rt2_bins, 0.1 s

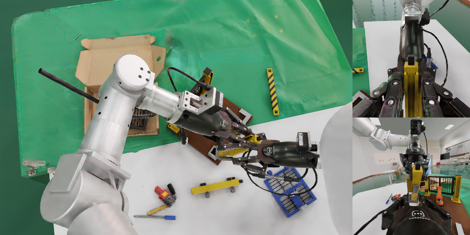R 317 6 129, 23 94 -25, 95 -28 -15, 36. L 319 -42 221, -31 -80 -51, -95 28 15, 20. Camera 148 184 988, 33 -5 -94, -15 -99 0

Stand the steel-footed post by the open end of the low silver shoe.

0 128 128 128 128 128 129 214 128 128 128 128 128 128 255
